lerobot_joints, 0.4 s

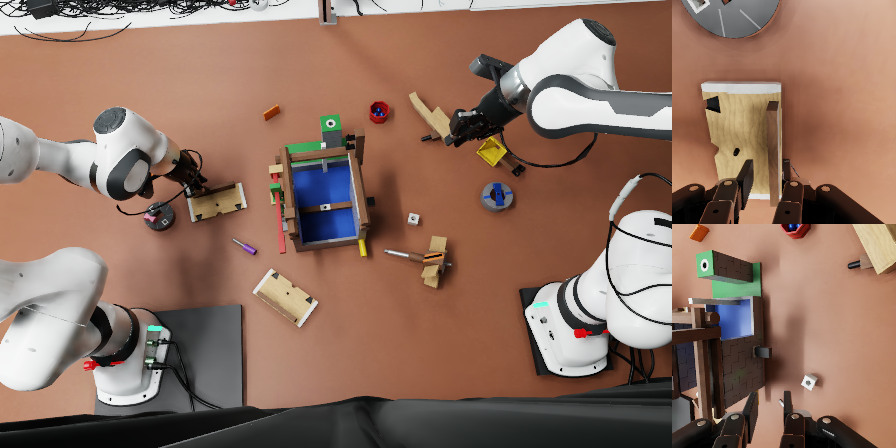R joints 68 -33 -41 -153 10 140 17, 351 -259 273, -4 50 -86, 6 -86 -50, 25. L joints -112 -21 100 -159 19 166 -131, 383 360 67, 4 -25 -97, 97 22 -2, 29. Camera -165 28 1171, 35 -1 -94, -6 -100 -1
{"right_j1.pos": 67.8, "right_j2.pos": -33.2, "right_j3.pos": -41.4, "right_j4.pos": -153.0, "right_j5.pos": 10.0, "right_j6.pos": 140.0, "right_j7.pos": 17.3, "right_grip.pos": 29, "left_j1.pos": -112.4, "left_j2.pos": -20.6, "left_j3.pos": 100.4, "left_j4.pos": -158.6, "left_j5.pos": 18.8, "left_j6.pos": 165.5, "left_j7.pos": -130.7, "left_grip.pos": 32}

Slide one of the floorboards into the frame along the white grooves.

{"right_j1.pos": 67.8, "right_j2.pos": -33.2, "right_j3.pos": -41.4, "right_j4.pos": -153.0, "right_j5.pos": 10.0, "right_j6.pos": 140.0, "right_j7.pos": 17.3, "right_grip.pos": 28, "left_j1.pos": -126.4, "left_j2.pos": -20.1, "left_j3.pos": 113.4, "left_j4.pos": -157.9, "left_j5.pos": 19.7, "left_j6.pos": 170.6, "left_j7.pos": -132.0, "left_grip.pos": 32}
